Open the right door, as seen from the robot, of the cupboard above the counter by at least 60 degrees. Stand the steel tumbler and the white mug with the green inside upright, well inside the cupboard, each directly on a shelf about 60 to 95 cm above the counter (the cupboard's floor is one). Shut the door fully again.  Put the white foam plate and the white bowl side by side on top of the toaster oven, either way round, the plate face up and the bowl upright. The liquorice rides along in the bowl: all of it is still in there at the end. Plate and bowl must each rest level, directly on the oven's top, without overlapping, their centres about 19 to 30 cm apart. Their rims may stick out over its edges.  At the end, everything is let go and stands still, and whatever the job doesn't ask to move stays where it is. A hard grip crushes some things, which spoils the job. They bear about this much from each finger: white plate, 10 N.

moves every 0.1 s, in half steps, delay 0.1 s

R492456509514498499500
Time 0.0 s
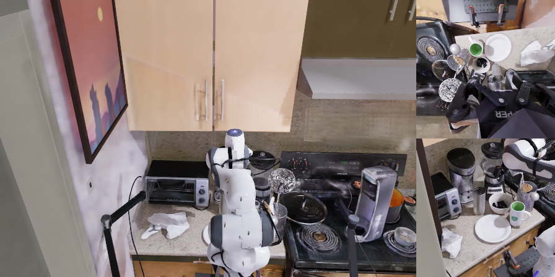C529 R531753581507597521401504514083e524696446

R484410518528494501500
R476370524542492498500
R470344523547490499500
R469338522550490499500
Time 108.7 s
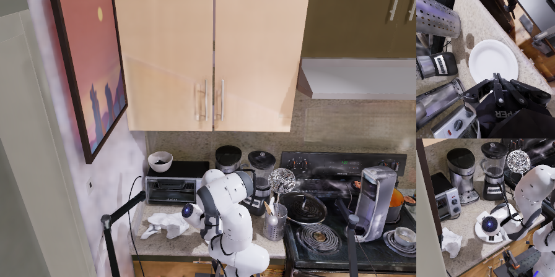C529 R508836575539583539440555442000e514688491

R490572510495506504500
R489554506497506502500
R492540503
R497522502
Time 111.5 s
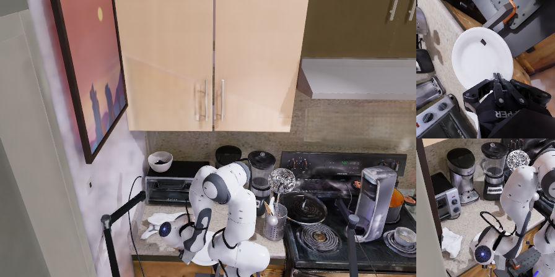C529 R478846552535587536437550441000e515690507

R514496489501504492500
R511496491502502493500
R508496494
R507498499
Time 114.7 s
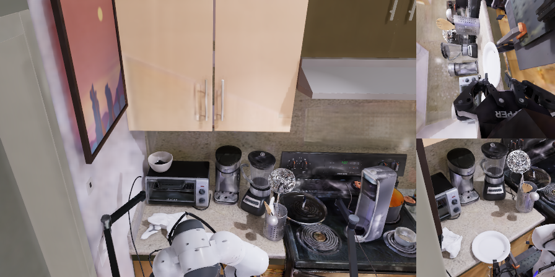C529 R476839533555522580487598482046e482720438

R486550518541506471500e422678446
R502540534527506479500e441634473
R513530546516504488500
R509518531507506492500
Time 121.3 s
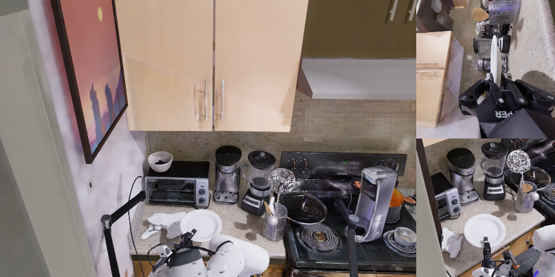C529 R479805559553489584502599512021e484730428

R508396578483494498500
R502408590483492498500
R497414596483492498500
R493416597483492498500
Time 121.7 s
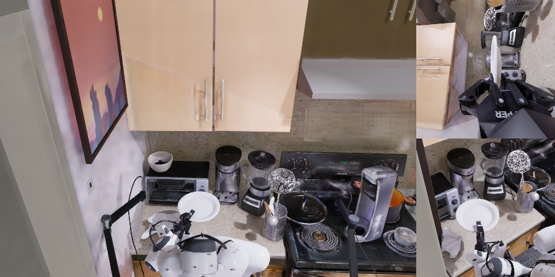C529 R477784572550490586502599510021e490721430

R488414598486490498500
R482410600486490498500
R477408604488488497500
R475404611489490496500
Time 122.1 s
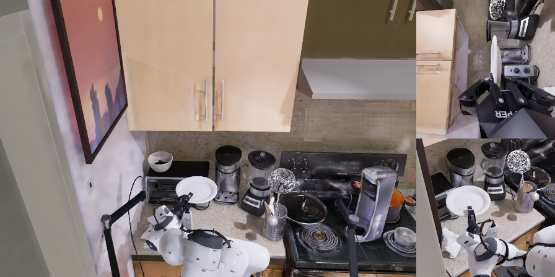C529 R474768586546494589500600507021e490716434

R483440582490492497500
R492476552492496496500
R497506525492498496500
R500520513491498495500
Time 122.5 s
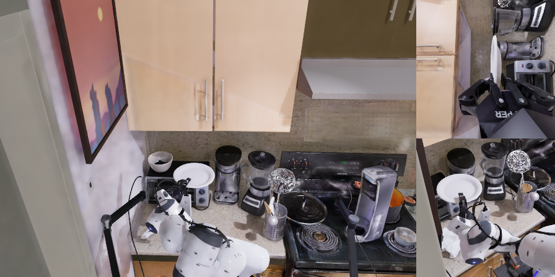C529 R472757595544494590499600507021e488715438

R502524509491498495500
R502524509491498495500
R505522509492498496500
R508518507
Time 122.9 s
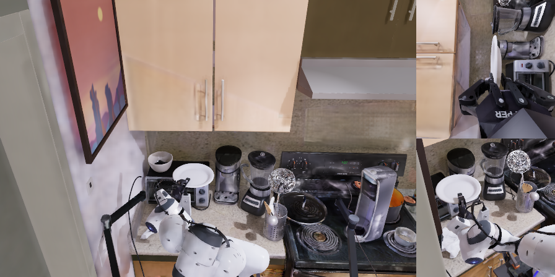C529 R471759596543496590501600504021e487715438

R508514504
R506510501
R502506499
hold
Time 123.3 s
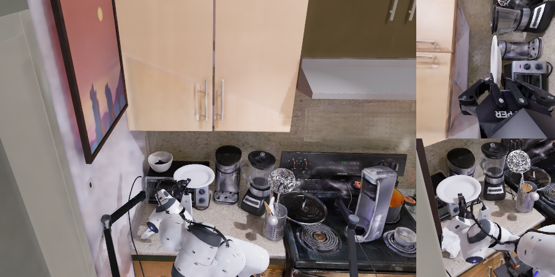C529 R472760597543497590502600503021e487715439

hold
hold
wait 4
R497510525503494500500
R494522553503490500500
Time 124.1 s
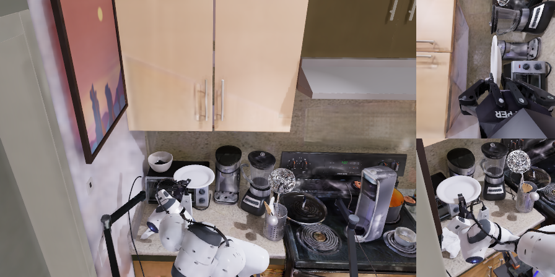C529 R471760597542497591502600502021e485715440

R495534578501486502500
R497528568502490503500
R492524575502490503500
R485524578504486505500
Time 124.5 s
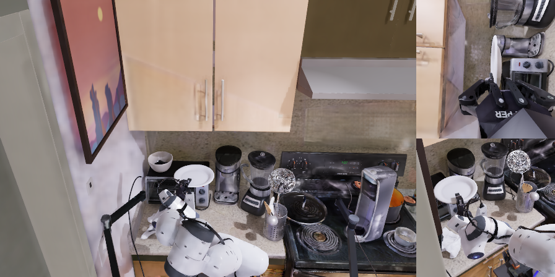C529 R472766606537498593503600501021e478715447

R480528587504482505500
R485520568505488503500
R486522572504488502500
R481524576506484501500
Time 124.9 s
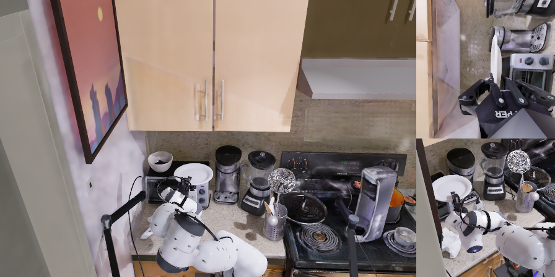C529 R472770617530499595502600501021e471717456

R478530586506480501500
R485524568504486502500
R487528574502488503500
R482532578502486503500
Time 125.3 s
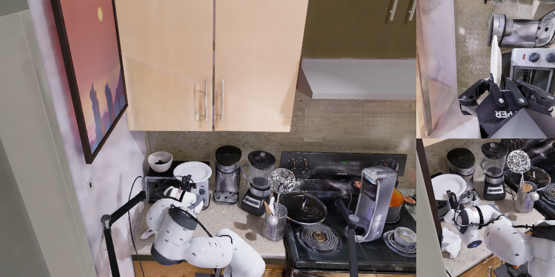C529 R471774626523498597502600502021e465719466

R478538589502482503500
R484530571502488503500
R489532570502490503500
R487532564504492502500
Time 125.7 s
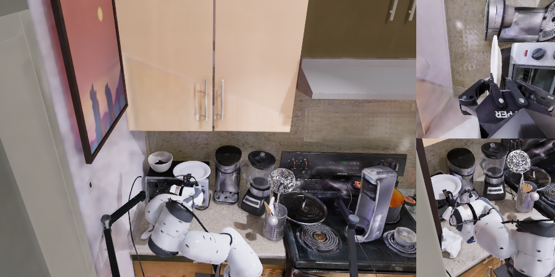C529 R470780636516499599501600501021e461721476

R484530554504492502500
R487532548504494502500
R489532541
R491530537
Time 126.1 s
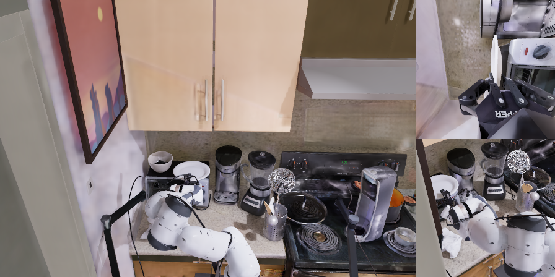C529 R469785642514500599501600500021e459722484

R492528532504498502500
R493524526
R492522519503498500500
R492522516
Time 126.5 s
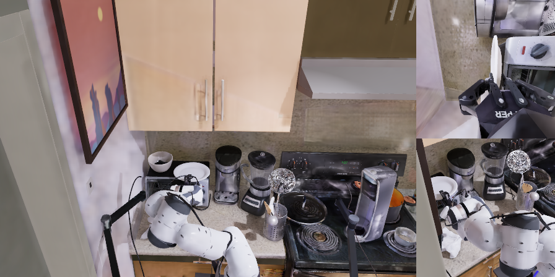C529 R469789645514501599501600499021e459724487

R493522513501498502500
R493518513
R494516512
R494514512
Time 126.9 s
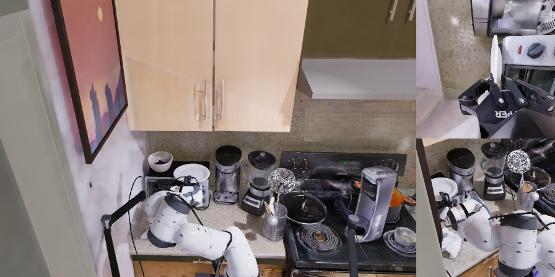C529 R469791645514502599500600498021e458724488

R494512512
R494510512
R494508512
R496506511
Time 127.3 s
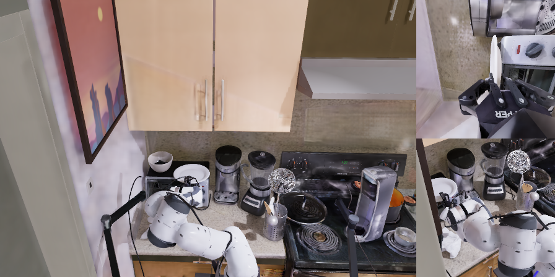C529 R469792645514502599500600498021e458725489

R496504511504498499525
R498502507504498499525
R498500504503498500522
R498498501502498499514
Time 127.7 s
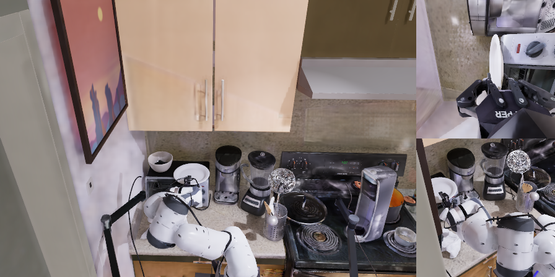C529 R469793647513500599500600500040e457727490

R500498500500500500506
hold
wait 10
R500502487
R497506474
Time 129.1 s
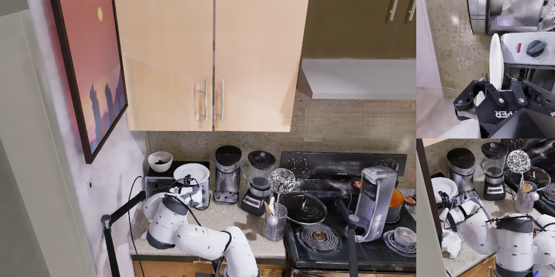C529 R468792647513500599500600500046e456728489

R495506445
R493504417
R494500418
R496494407
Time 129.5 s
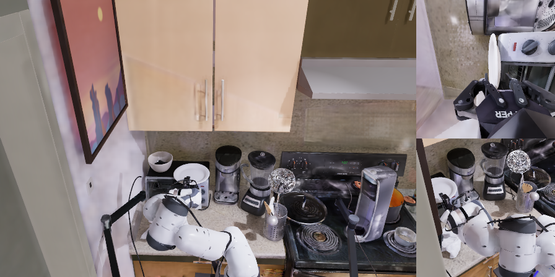C529 R466794641512501599499600499046e457726484

R501490400
R506490417
R508490435
R510490454
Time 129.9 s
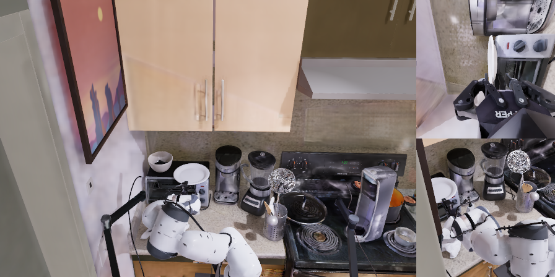C529 R464793630511501599499600499046e459724475

R513488472
R514484479
R512486486503504498460
R509488485503502498460
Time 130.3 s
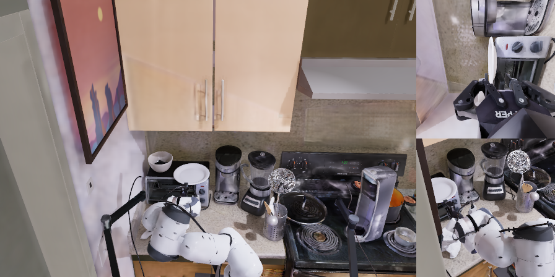C529 R465792628512501599499600499043e460724472

R507492487503502498460
R507492487503502498465
R507492487503502498474
R505492486503502498483
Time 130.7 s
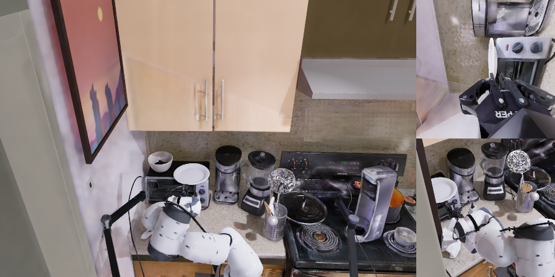C529 R465792627512501599499600499009e460723472

R505494486502502499491
R503496490
R502496496
hold
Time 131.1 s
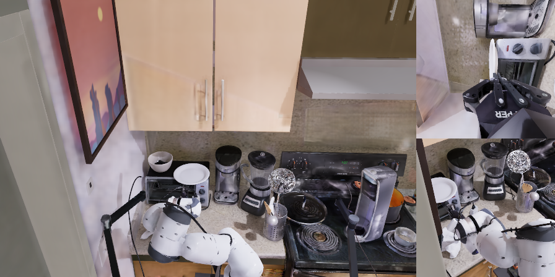C529 R466791626513500599500600500000e461723470

hold
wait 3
R505502532
R510502561
R512502590
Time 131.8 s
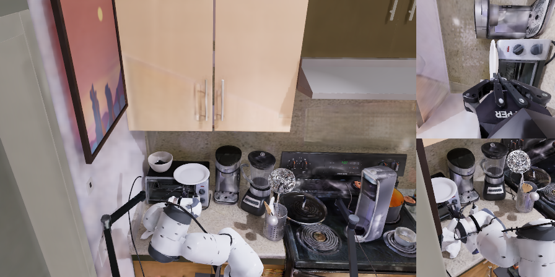C529 R467791627514500599500600500000e461723473

R507506609
R503508617
R499512618498494501500
R492514590498494501500
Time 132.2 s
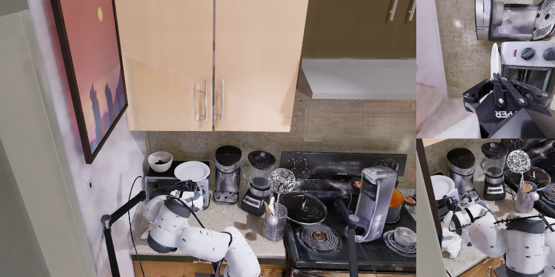C529 R471789641516499599501600501000e459723484

R487516564497492502500
R480518536497492502500
R479520519497492502500
R470494481488488504500
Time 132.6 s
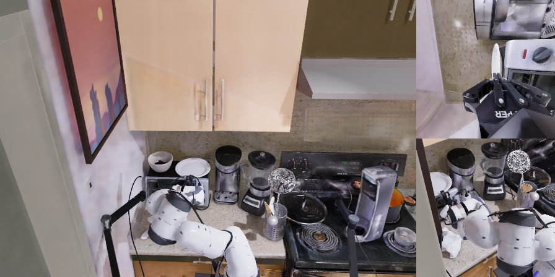C529 R472789648516498599501600502000e459723490

R462466448481484508500
R454440432467478513540
R454426422458474518540
R459426422449472522540
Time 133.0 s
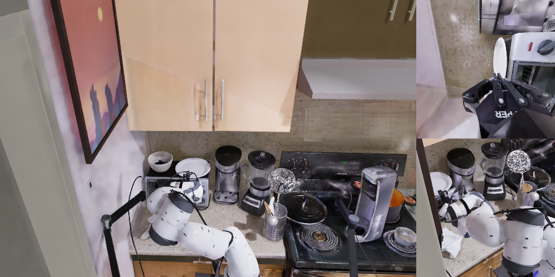C529 R465779642508507599499600493011e466715484

R464432429444470523540
R464434432443470522540
R459434435445468520540
R464454454460474514540
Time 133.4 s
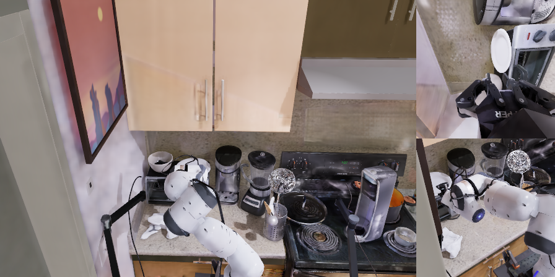C529 R461768633495528596490595472039e482700480

R472472474475482507540
R482492486487490503532
R485496491493492498523
R487492490496494495515
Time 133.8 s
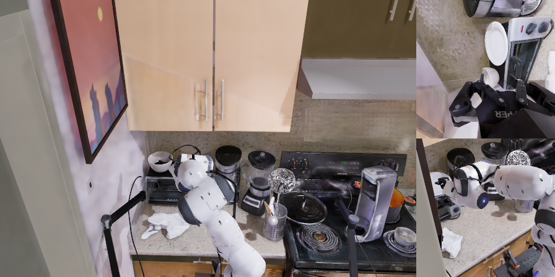C529 R458765630486540591486590459075e495693483

R488488491498494494508
R492486493
R498488497
R502492499
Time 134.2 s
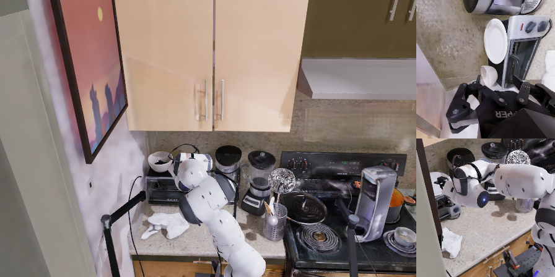C529 R456764628484541590490590457082e495693483

R504496499
R504498499
R504498499
R504500499
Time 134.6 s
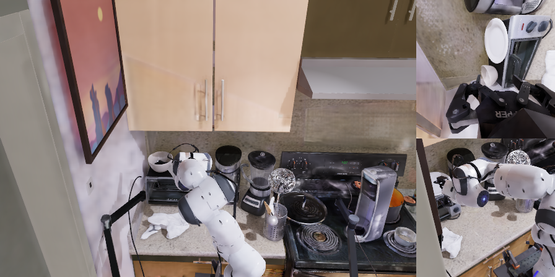C529 R456763628484541590490590457082e494693482

R503502500
R503502500
R503504500
R503504500
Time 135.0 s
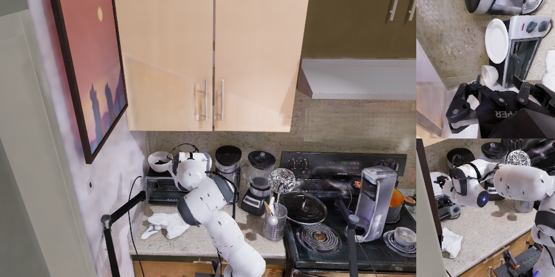C529 R457763628485541590490590458082e494694482

R503504500
R503504500
R503504500
R503504500
R503504500
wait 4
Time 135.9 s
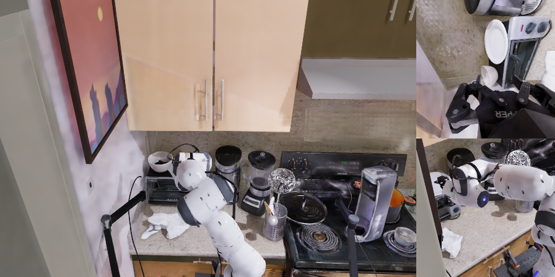C529 R457763628485541590490590457082e494694482

hold
hold
hold
hold
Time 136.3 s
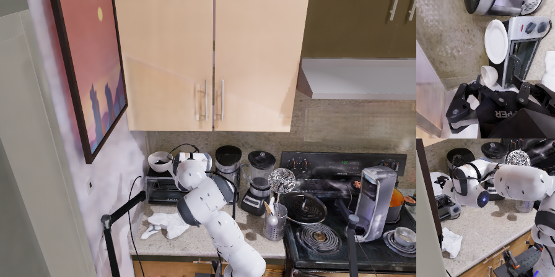C529 R457763628485541590490590457082e494694482

done
